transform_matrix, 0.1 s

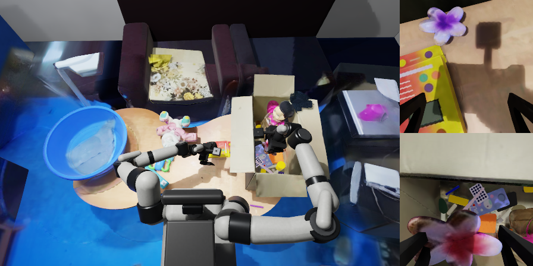R 275 -334 351, -5 21 -98, 100 -5 -6, 66. L 328 -107 80, -9 -64 -76, -95 28 -13, 89. Camera -129 -30 1271, 46 1 -89, -1 -100 -1
right matrix: 0.064 0.997 -0.045 0.275 0.976 -0.053 0.213 -0.334 0.209 -0.057 -0.976 0.351; gripper: 0.066
left matrix: -0.297 -0.951 -0.087 0.328 -0.712 0.281 -0.643 -0.107 0.636 -0.129 -0.761 0.080; gripper: 0.089

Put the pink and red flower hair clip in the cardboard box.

right matrix: 0.097 0.994 -0.059 0.270 0.971 -0.082 0.223 -0.363 0.217 -0.079 -0.973 0.331; gripper: 0.025
left matrix: -0.266 -0.960 -0.084 0.330 -0.690 0.250 -0.679 -0.143 0.673 -0.123 -0.729 0.073
